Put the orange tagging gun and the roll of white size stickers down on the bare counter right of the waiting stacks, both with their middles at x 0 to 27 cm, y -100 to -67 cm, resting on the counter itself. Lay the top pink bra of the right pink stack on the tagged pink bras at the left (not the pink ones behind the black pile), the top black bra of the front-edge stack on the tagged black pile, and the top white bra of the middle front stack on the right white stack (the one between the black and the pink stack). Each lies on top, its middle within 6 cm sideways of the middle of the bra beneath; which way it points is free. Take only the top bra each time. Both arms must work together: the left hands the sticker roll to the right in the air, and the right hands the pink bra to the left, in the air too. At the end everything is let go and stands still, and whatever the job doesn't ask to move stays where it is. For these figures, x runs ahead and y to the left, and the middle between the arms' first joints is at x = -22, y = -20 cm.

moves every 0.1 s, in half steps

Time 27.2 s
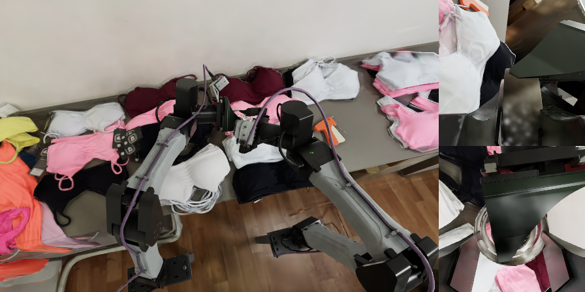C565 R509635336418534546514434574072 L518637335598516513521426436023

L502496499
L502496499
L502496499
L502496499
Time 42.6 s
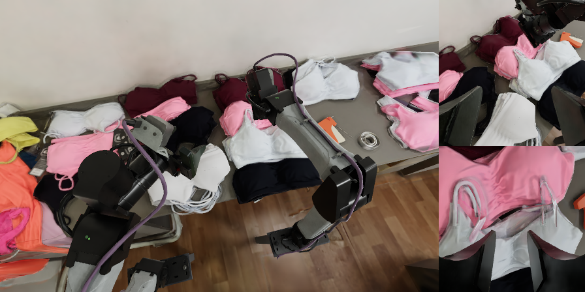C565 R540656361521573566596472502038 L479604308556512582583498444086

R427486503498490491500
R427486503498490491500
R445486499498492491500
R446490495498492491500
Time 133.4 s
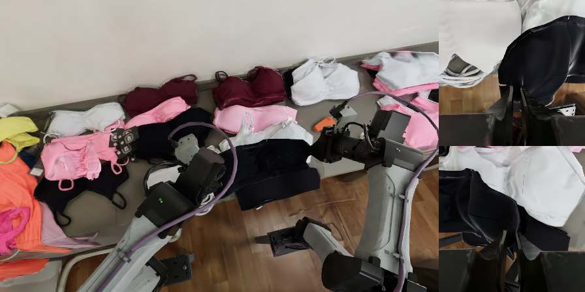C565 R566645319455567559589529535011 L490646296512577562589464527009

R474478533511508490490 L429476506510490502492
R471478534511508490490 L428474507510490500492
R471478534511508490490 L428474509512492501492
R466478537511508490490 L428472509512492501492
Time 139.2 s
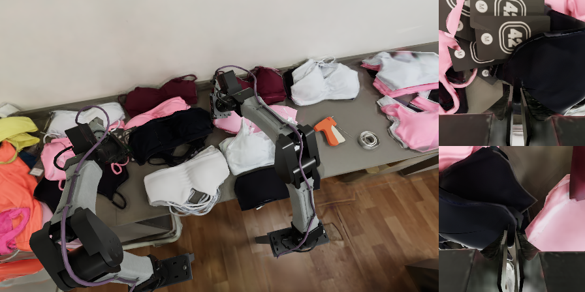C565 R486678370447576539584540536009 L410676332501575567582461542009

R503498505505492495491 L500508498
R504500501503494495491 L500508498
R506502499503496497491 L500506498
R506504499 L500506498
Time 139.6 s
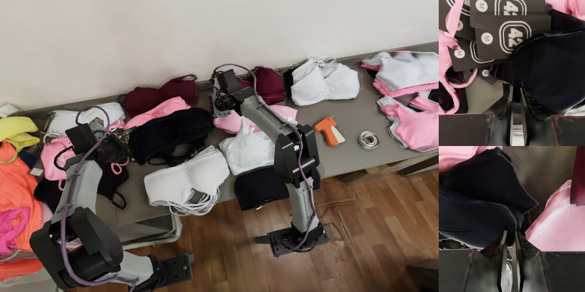C565 R485677370446575539583539540010 L410676332502575566582461542008

R506504499 L500506498
R506504499 L500506498
R506504499 L500506498
R504504499 L500506498
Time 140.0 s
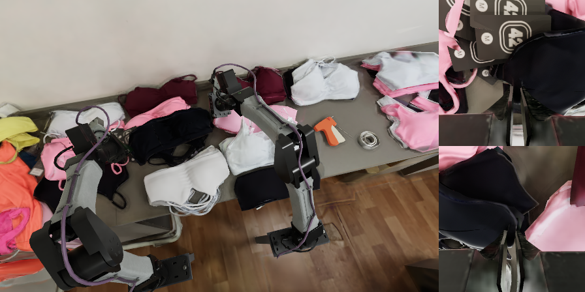C565 R485678370446575539583538541010 L410676332502575566582461542008

R504504499 L500506498
R504504499 L500506498
R504504499 L500504498
R504504499 L500504498
R504502499 L500504498
L500504498
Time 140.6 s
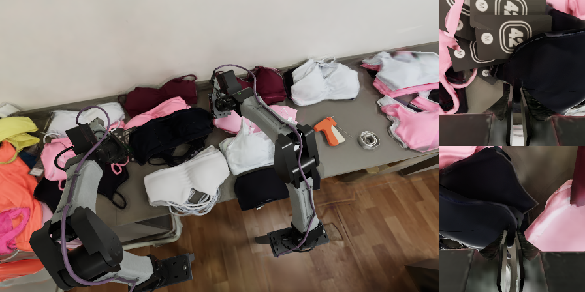C565 R485678370446575538583538541010 L410676332502575566582461542008

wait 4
R500496500
R500496500
R500496500
R500496500
R500496500
R503496503500502500514 L497502495498500500514
R507496504500502500505 L495502495498500500507
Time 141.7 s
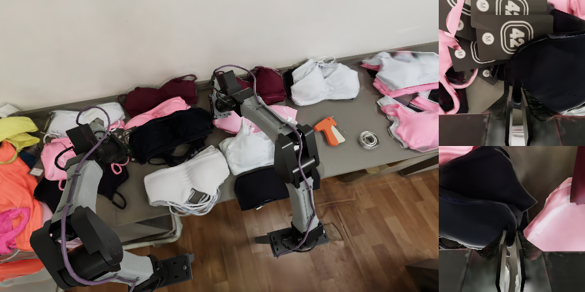C565 R486679369448577537583537542015 L409678332501576565581461543014

R511494507500502500517 L492500492498500500519
R501486513501504506511 L491484496502502500512
R494480515502506511509 L492474498506502501510
R491478519501508513500 L498472500506504499500
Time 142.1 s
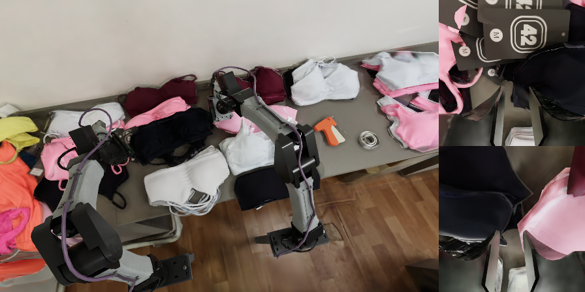C565 R488681368450579535583534544029 L409681331500577563581463545029

R491478520503508513500 L498472500506502499500
R489476520503510513500 L498472500506502499500
R487476520503510513500 L498472500506502499500
R485476519503508513500 L498472500506502499500
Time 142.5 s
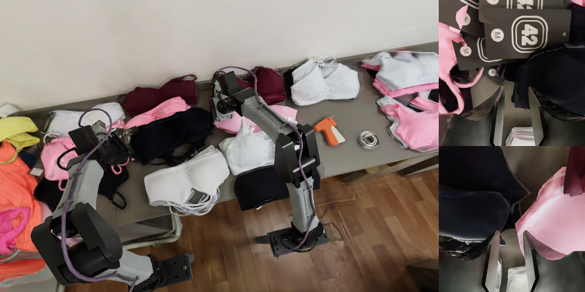C565 R489681368450579535584534543029 L409681331500578563581463545029

R486478517504508511500 L500472502506502499500
R486478515504504511500 L501472502506502499500
R487480513504502509500 L501472504506502499500
R489484510504500507500 L501474506506502499500
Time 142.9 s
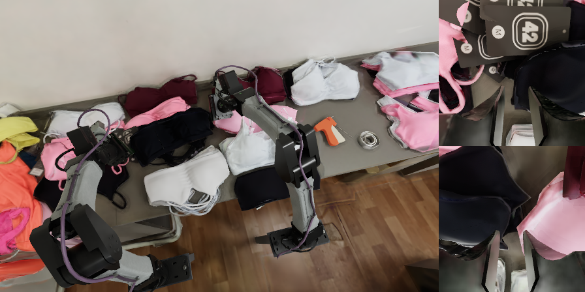C565 R488680370448577537584537540029 L409680330501577563581462544029

R492488506 L500478508506502501500
R495492503 L498484508
L499492506
L499496504
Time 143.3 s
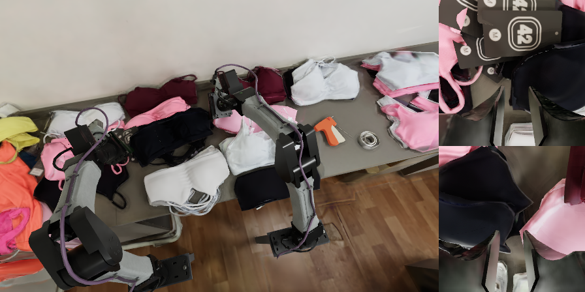C565 R487679371447576538583538541029 L408678331501576565582462543029

L499496504
hold
hold
hold
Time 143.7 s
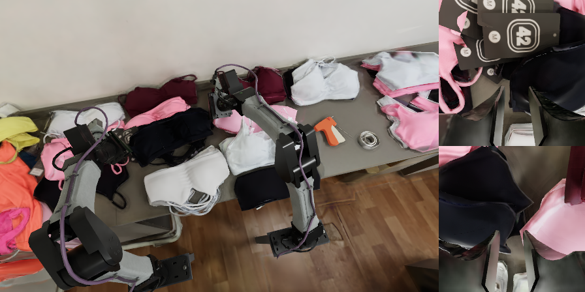C565 R487679371447576538583538541029 L408677331501576565582462543029

hold
hold
R506472501 L497474497
R511444505502500500500 L491446496
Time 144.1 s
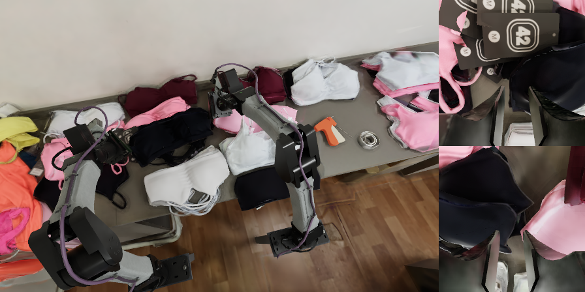C565 R487678371447575538583538541029 L408677331501576565582462543029

R520422493 L492422482500502500500
R531420474499502498500 L496412466498504500500
R534440444493502494500 L513438446493506496508
R531450429493502494500 L526468436487510495508
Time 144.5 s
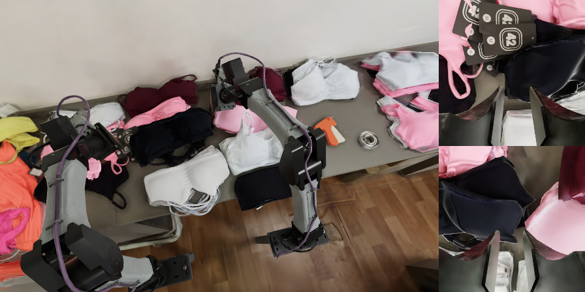C565 R489664370445573542583538541029 L407660329501573568583462540034

R530466417490504491507 L532498436483510492508
R532492409484506490507 L530510441483510492500
R533510407482508488507 L530512441485510492507
R528516402481508485500 L531512438485510492505
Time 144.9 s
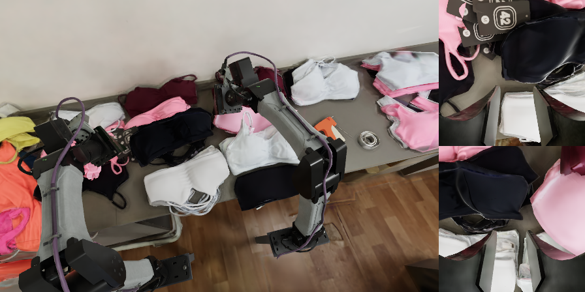C565 R494657362446573541583539540036 L410657323505576565584462538041

R524516401483508486500 L535518432485510492506
R523514405484508488500 L537526431485510492500
R526520408486508488500 L537534433483510492500
R527524412487508487500 L536536435483510492500
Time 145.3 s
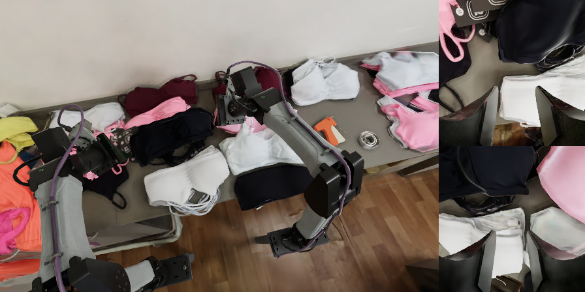C565 R497655347449577538585539536038 L415656314509577563586462534046

R527530414487508487500 L533538438485510492500
R524532415487508487500 L531540438485510492500
R526538416487510487500 L531544440485510492500
R528538418489510487500 L532546442485510492500
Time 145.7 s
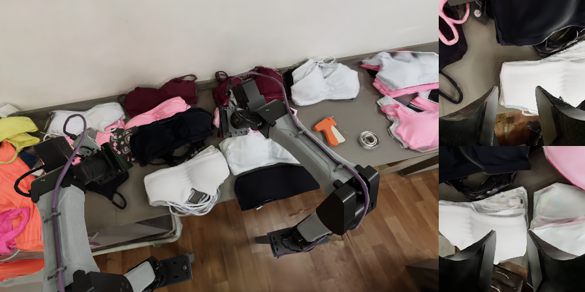C565 R499656336451579537586538533038 L418658306513579560587462531046

R527540422489510487500 L532548442485510492500
R525538432490508489500 L531546446485508492500
R522534444492508490500 L526540451487508493500
R520534451494508490500 L523538456487506493500
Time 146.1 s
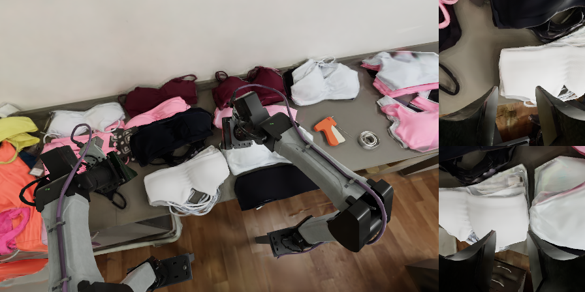C565 R502658327453581535588538530038 L422661301515580558588462529046

R516532459494506490500 L521536462489506493500
R515530464496506491500 L521536464487504493500
R513528470496506491500 L520534468489504493500
R513528470496506491500 L518532469489504493500
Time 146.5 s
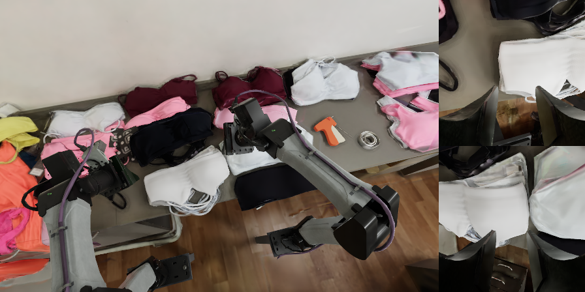C565 R503660323455582535589537528038 L423662298517581557589463527046

R511526472496504491500 L518532469489502493500
R513528470496504491500 L518532469487502493500
R512528474496504491500 L515532471487502493500
R513526479498504491500 L514530475489502493500
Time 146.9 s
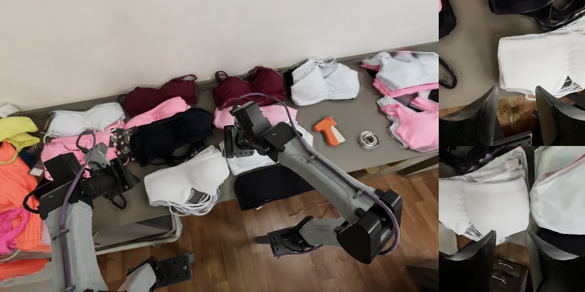C565 R503660321455582535589537527038 L424663296517581556589463526046

R510524484498504491500 L512530476489500493500
R510524486498504491500 L511528478490500491500
R510524486498502493500 L511526480490500491500
R510524486498502493500 L511526480490500491500
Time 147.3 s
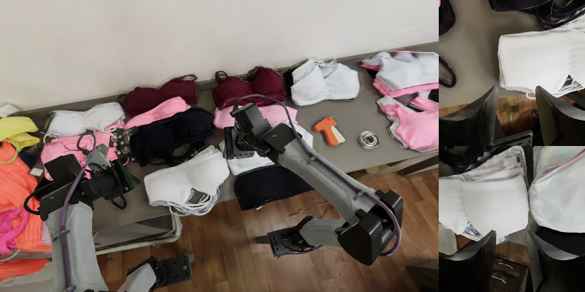C565 R504661320456583535589536527038 L424664295518581556589463526046

R507518489498502493500 L510522484491500494500
R503510497 L507516489493500496500
R502504499 L503508495
R502504500 L500504498
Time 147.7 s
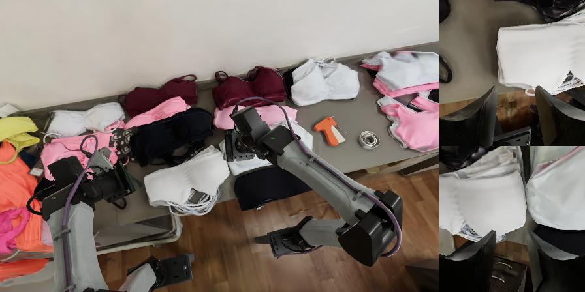C565 R505663319458584535590534526038 L426666293520582553588461527046

L500504500
L500504500
hold
hold
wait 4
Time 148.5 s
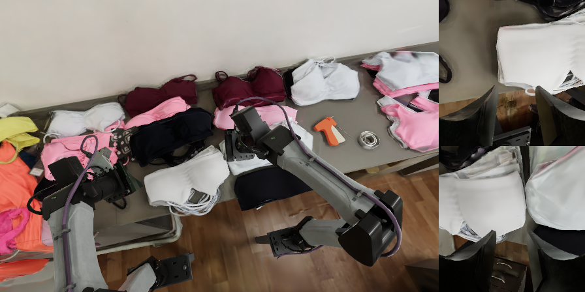C565 R505663319459584535591534526038 L426666293520583553588461527046

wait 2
R499520494 L502518500
R498538489 L504534501500502500500
R497552485 L503548505
R492548490503498503500 L499546514505502503500
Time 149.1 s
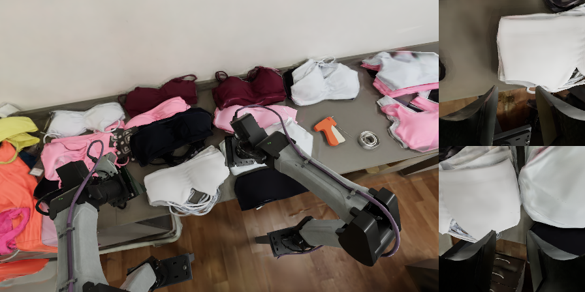C565 R506671315461587531591532525038 L427673291523584549587460529046

R488540497509498506496 L497546522509504506500
R485536503510498509500 L498544526511504507500
R484516506510500509500 L494528525511504507500
R483510510510500509500 L493524527513502507500
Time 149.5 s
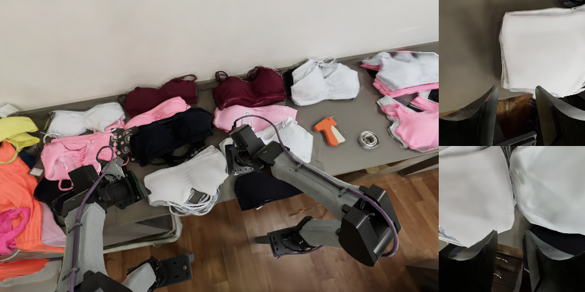C565 R506680313461587530591532526034 L429681290524585548587460528046

R481508512510500509500 L493522527513502507500
R486514509509500506500 L497524522511502507500
R486516507507500504500 L497520522509502506500
R485514511507502504500 L496514524509500506500
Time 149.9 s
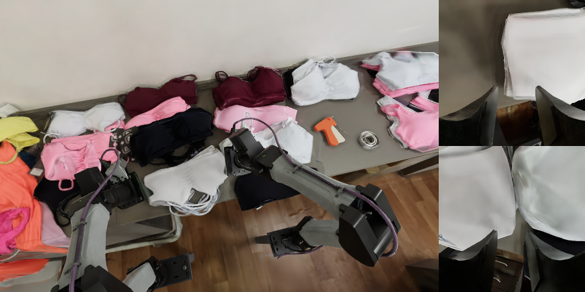C565 R505682312459586532590533527034 L429686291524584548588460527046

R487514511507502504500 L494512523509500506500
R487516509505502503500 L495512519509500506500
R490516508 L493510519507498506500
R490512508 L494504517507498504500
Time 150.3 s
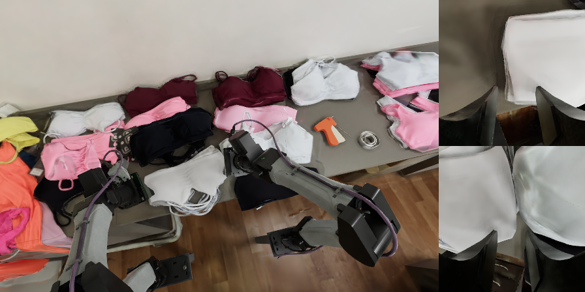C565 R504684312458585533590534527034 L430688291523584549588460525046

R492510508 L494502517507498504500
R492508508 L494502517507498504500
R492508508 L494500517505498503500
R490508508502500500487 L496500518505498503487
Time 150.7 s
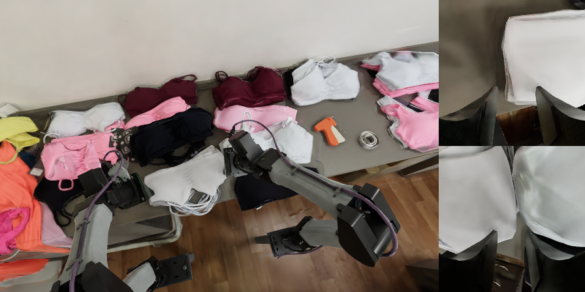C565 R504684312458584533590534527032 L430688291524584550588460525045

R488508507502500500487 L498500518505498503487
R490508506502500500481 L498500518505498505474
R496508507500502498488 L490502514504496507481
R496506507500502498480 L488502514504496509471
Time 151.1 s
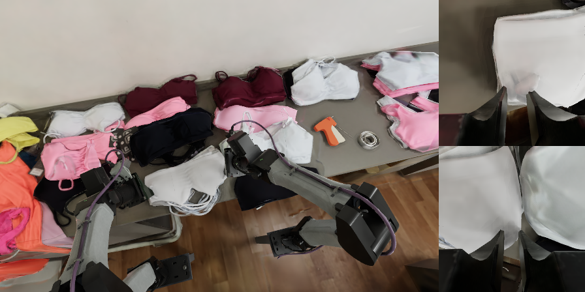C565 R503684312457584533590535528017 L432687292526583550587458524023

R495506505500502498483 L487504513504496509478
R495506505500500498484 L487504511504496509479
R495504505500500498484 L487504511504496509479
R495504505500500500484 L487504511504496509479
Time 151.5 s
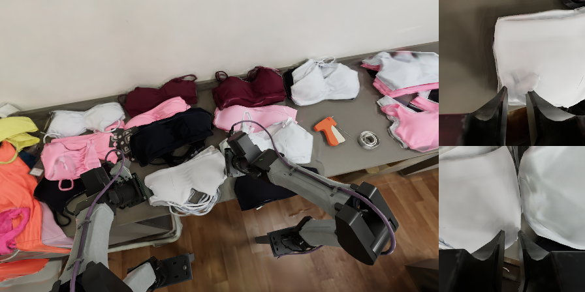C565 R503685312458584534590534527016 L432687292526583550587458525021

R495504505 L487504511504496509490
R495504505 L487504511504496509490
R495504505 L487504511504498509490
R495504505 L487504511504498509490
R495504505 L487504511504498509490
R495504505 L487504511504498509490
R495504505 L487504511504498509490
R495484505 L487484511504498509490
R495464505 L487464511504498509490
R495444505 L487444511504498509490
R495428503 L487426511504498509490
R495418503 L489414512506498510482
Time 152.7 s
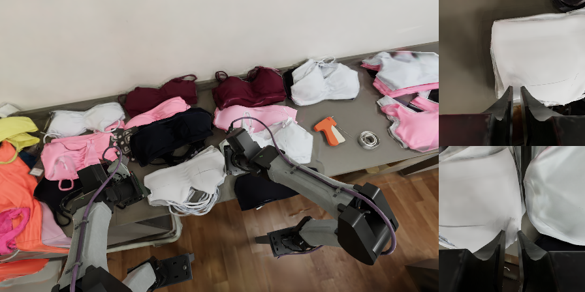C565 R502680314458584534590534526014 L431683293524583550588459525009

R499414498 L490414506504498507492
R504434491 L496434501503498505492
R507452487 L498454500503498505492
R509468488 L499470498
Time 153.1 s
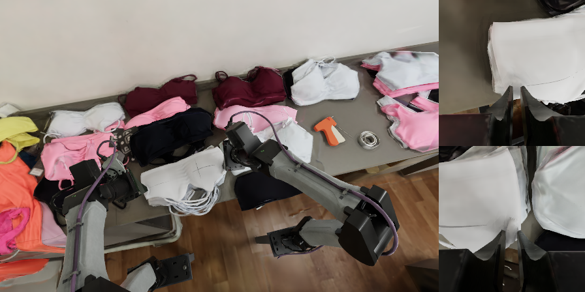C565 R501674314459585534591534526014 L431677294524583550588460525009

R507470489 L496472499503498505492
R504468493 L495470505507498506492
R501470494 L492470506507498506492
R499480496 L492472508507500506492
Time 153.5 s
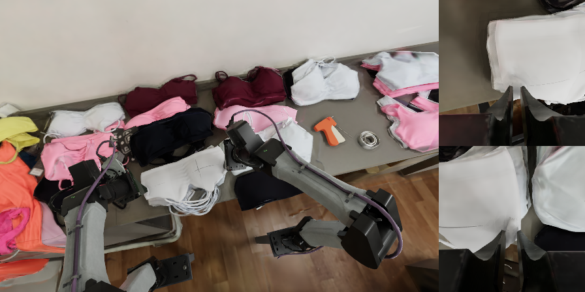C565 R502671314458584535590534526014 L431675293523583550588460525009

R501492496 L494480507505500505492
R501502496 L497492505
R503506497 L497498503
R501504496 L497498503
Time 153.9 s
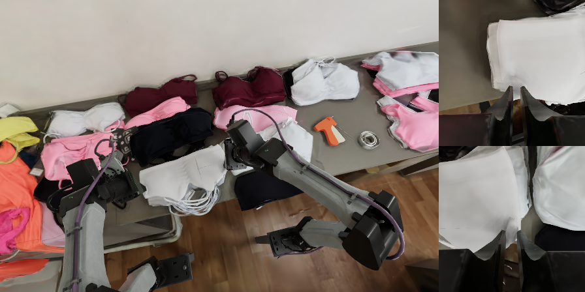C565 R502670314458584535590534526014 L430673293522583551589461525009

R500504498 L497498503
R500504498 L497498503
L497498503
L497498503
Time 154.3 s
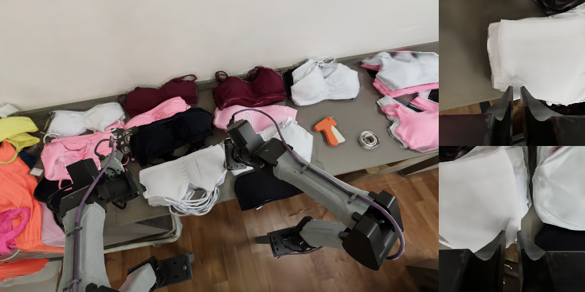C565 R502670314458584535590534526014 L430673293522583551589461525009

L497498503
L497498503
L497498503
L497498503
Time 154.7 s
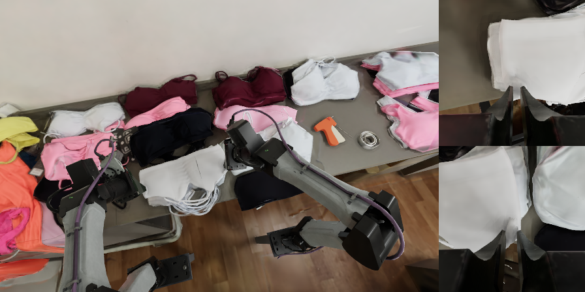C565 R502670314458584535590534526014 L430673293522583551589461525009

L499498504
L499498504
L499498504
L499498504
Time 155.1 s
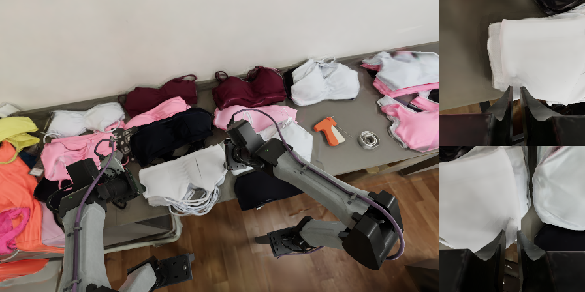C565 R502670314458584535590534526013 L430673293522583551589462525009

L499500504
hold
hold
hold
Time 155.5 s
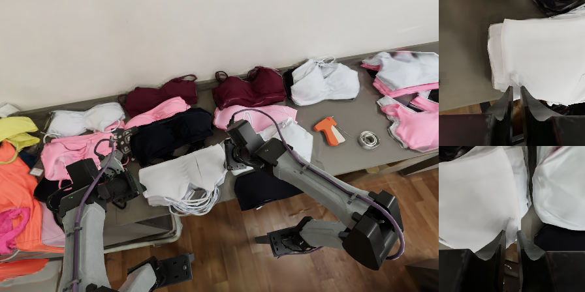C565 R502670314458584534590534526013 L430673294522583551589462525009

hold
hold
hold
hold
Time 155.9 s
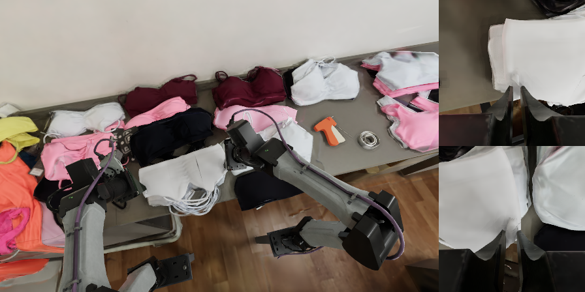C565 R502670314458584534590534526013 L430673294521583551589462525009

hold
hold
hold
hold
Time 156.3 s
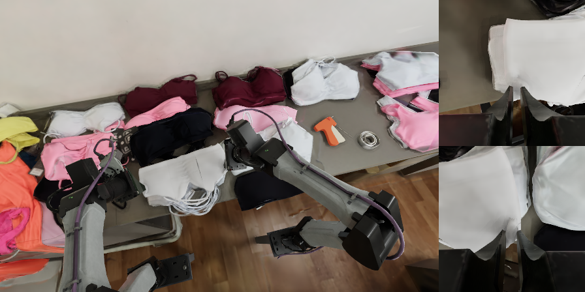C565 R502670314458584534590534527013 L430673294521583552589462525009

hold
hold
hold
hold
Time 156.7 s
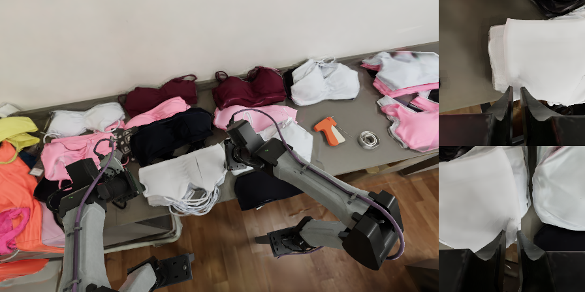C565 R502670314458584534590534527013 L430673294521583552589462525009

hold
hold
hold
hold
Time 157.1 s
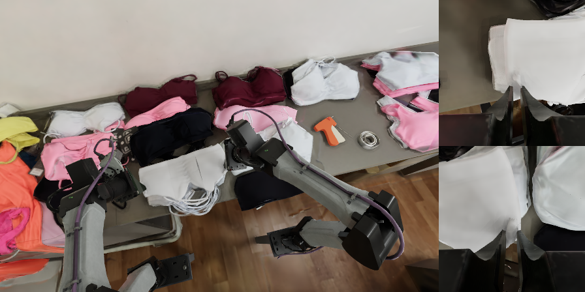C565 R502670314458584534590534527013 L430673294521583552589462525009

hold
hold
hold
hold
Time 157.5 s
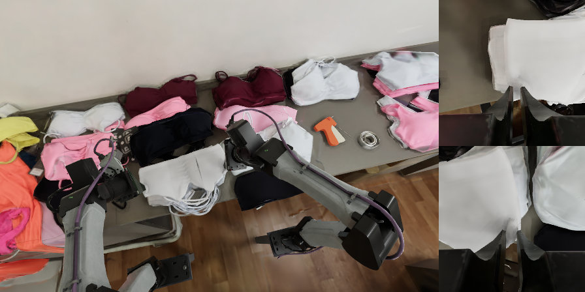C565 R502670314458584534590534527013 L430673294521583552589462525009

hold
hold
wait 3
R500476500 L500474498
R500452500502502500490 L502446499500498498492
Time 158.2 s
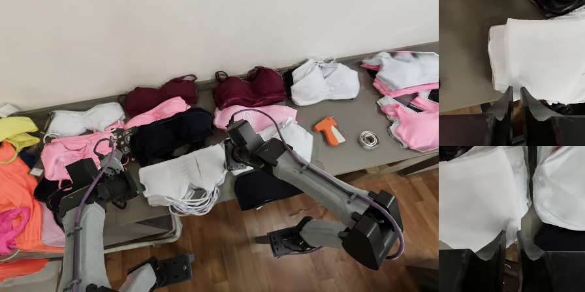C565 R502670313458584534590534526013 L430672294521583552589462525009

R498432500 L502422499
R498420500502504500490 L502412499
R505422495 L510416492499496498492
R514428493499506496490 L515422487497496495492
